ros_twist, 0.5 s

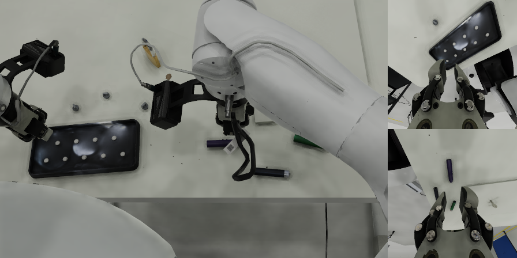R 412 -93 77, 5 7 -100, 100 3 5, 30. L 377 230 91, 16 -8 -98, -47 -88 -1, 19. Camera 3 -215 860, 44 21 -87, 12 -98 -17

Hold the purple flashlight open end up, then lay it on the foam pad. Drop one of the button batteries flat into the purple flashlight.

right_twist: {linear: {x: -0.008, y: 0.018, z: -0.036}, angular: {x: -0.08, y: 0.07, z: 0.07}}
right_gripper: {position: 0.030}
left_twist: {linear: {x: -0.017, y: -0.013, z: -0.048}, angular: {x: 0.00, y: 0.00, z: 0.00}}
left_gripper: {position: 0.018}
